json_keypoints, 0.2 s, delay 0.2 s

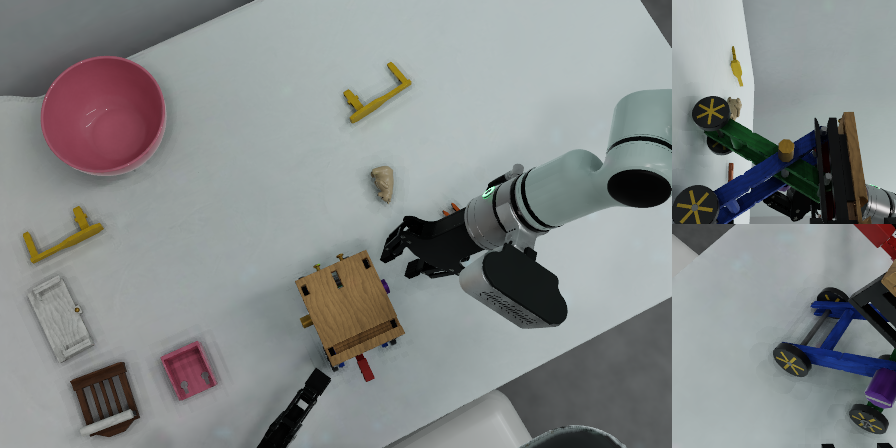R 288 -112 65, 16 51 -85, 74 51 44, 29. L 208 38 127, 45 -89 0, -1 0 100, 41. Camera 171 35 949, 21 -11 -97, -47 -88 0
{"right": {"points": [269.0, -173.4, 166.7, 269.6, -124.8, 54.3, 305.6, -99.9, 75.8]}, "left": {"points": [153.6, 144.8, 126.7, 207.8, 37.7, 157.3, 208.1, 37.9, 96.0]}}

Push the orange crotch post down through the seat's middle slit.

{"right": {"points": [287.0, -164.7, 182.0, 285.3, -148.5, 60.6, 314.5, -111.2, 75.3]}, "left": {"points": [153.9, 144.8, 127.0, 208.0, 37.7, 157.3, 208.3, 37.9, 96.3]}}
